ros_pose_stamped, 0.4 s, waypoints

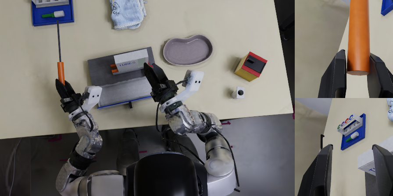R 296 12 254, 91 39 -14, 13 -59 -80, 34. L 303 286 130, 87 48 -4, 21 -44 -87, 18. Camera 114 31 921, 15 -1 -99, -7 -100 0
right_pose: {position: {x: 0.2962, y: 0.0119, z: 0.2538}, orientation: {x: -0.727, y: 0.199, z: -0.514, w: 0.409}}
right_gripper: {position: 0.0337}
left_pose: {position: {x: 0.3034, y: 0.2861, z: 0.1304}, orientation: {x: -0.693, y: 0.198, z: -0.491, w: 0.490}}
left_gripper: {position: 0.0181}

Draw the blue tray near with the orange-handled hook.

right_pose: {position: {x: 0.2987, y: 0.0096, z: 0.2486}, orientation: {x: -0.732, y: 0.206, z: -0.512, w: 0.399}}
right_gripper: {position: 0.0339}
left_pose: {position: {x: 0.3421, y: 0.3204, z: 0.1107}, orientation: {x: -0.769, y: 0.157, z: -0.426, w: 0.449}}
left_gripper: {position: 0.0046}
